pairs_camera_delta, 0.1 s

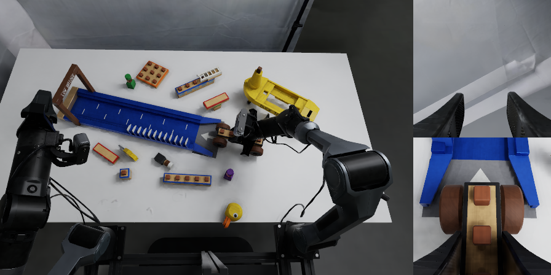R 92 -8 858, -62 14 77, 24 -90 36, 31. L -328 -69 507, -16 -86 48, -47 49 73, 38. Camera 851, 2 -38 -92

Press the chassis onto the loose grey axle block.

R: position x=-1 y=+6 z=+9 rotation rx=-0.7 ry=-0.1 rz=+0.2 grip=-31 | L: position x=-7 y=+3 z=+9 rotation rx=-1.4 ry=-0.9 rz=-1.3 grip=-1
